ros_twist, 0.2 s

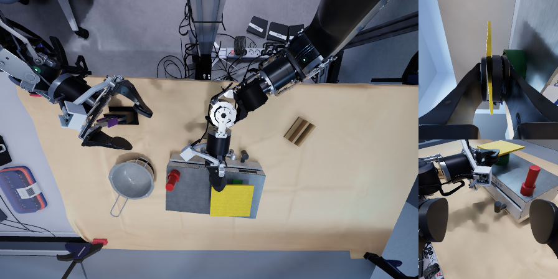R 250 -164 198, 63 77 -14, 77 -63 -1, 89. L 414 17 158, 100 -9 -1, -1 -7 -100, 4. Camera 148 1 553, 32 -2 -95, 0 100 -2

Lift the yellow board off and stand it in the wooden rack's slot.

right_twist: {linear: {x: 0.000, y: 0.000, z: 0.000}, angular: {x: 0.00, y: 0.00, z: 0.00}}
right_gripper: {position: 0.089}
left_twist: {linear: {x: -0.097, y: 0.192, z: 0.073}, angular: {x: -0.97, y: 0.26, z: -0.23}}
left_gripper: {position: 0.000}
